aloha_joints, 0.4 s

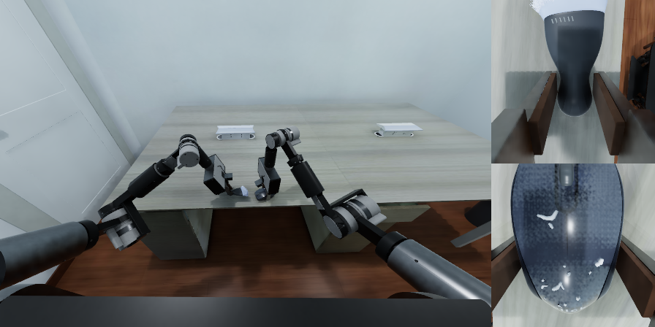R joints 157 -106 -112 -53 16 120 -74, 604 -94 22, 0 0 -100, 97 26 0, 55. L joints -134 -94 144 -95 -45 97 13, 587 71 60, 4 -41 -91, -99 -11 0, 24. Torso joints 495. Base. Head 0 42. Camera 131 -1 625, 75 0 -66, 1 -100 0
[-2.342, -1.643, 2.509, -1.658, -0.786, 1.696, 0.235, 0.32, 2.748, -1.856, -1.952, -0.922, 0.277, 2.086, -1.287, 0.74, 0.495, 0.000, 0.000, 0.000, 0.000, 0.731]

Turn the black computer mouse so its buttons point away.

[-2.342, -1.643, 2.509, -1.658, -0.786, 1.696, 0.235, 0.23, 2.708, -1.916, -1.810, -0.927, 0.077, 2.094, -0.622, 0.64, 0.495, 0.000, 0.000, 0.000, 0.000, 0.729]
